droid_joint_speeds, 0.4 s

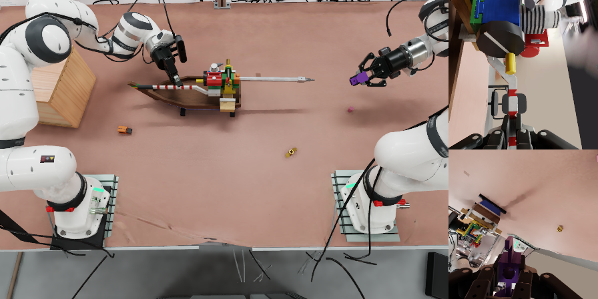R joints -20 15 -5 -130 44 88 -2, 378 -488 187, -27 87 -40, -81 -43 -39, 24. L joints 5 60 -30 -84 -37 72 45, 378 165 178, -88 -47 2, 2 -1 100, 12. Camera -225 8 1027, 37 -1 -93, -2 -100 0

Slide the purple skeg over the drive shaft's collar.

[0.00, 0.18, 0.02, -0.08, 0.41, -0.16, 0.33, 1.00, 0.00, 0.00, 0.00, 0.00, 0.00, 0.00, 0.00, 1.00]
